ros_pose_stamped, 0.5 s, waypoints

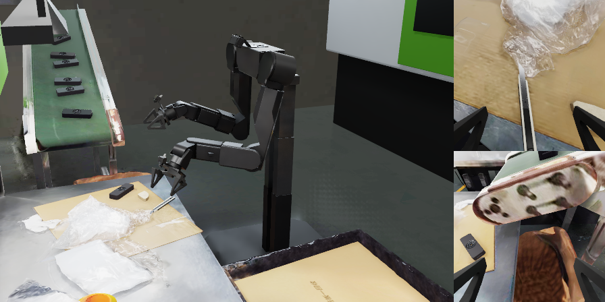R 560 -221 225, 93 2 -36, 1 -100 -2, 99. L 581 172 73, 59 36 -72, 59 -81 8, 99. Base. Camera 899 1881 860, -30 -89 -34, -95 32 0
right_pose: {position: {x: 0.5603, y: -0.2214, z: 0.2250}, orientation: {x: -0.824, y: 0.002, z: -0.566, w: 0.013}}
right_gripper: {position: 0.0990}
left_pose: {position: {x: 0.5812, y: 0.1721, z: 0.0727}, orientation: {x: -0.878, y: -0.302, z: -0.363, w: 0.080}}
left_gripper: {position: 0.0990}
base: {forward: 0.0000, left: 0.0000, turn_left: 0.000}

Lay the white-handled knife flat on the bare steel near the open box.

right_pose: {position: {x: 0.5602, y: -0.2213, z: 0.2251}, orientation: {x: -0.825, y: 0.001, z: -0.565, w: 0.013}}
left_pose: {position: {x: 0.5689, y: 0.1685, z: 0.0559}, orientation: {x: -0.867, y: -0.341, z: -0.336, w: 0.137}}
left_gripper: {position: 0.0988}
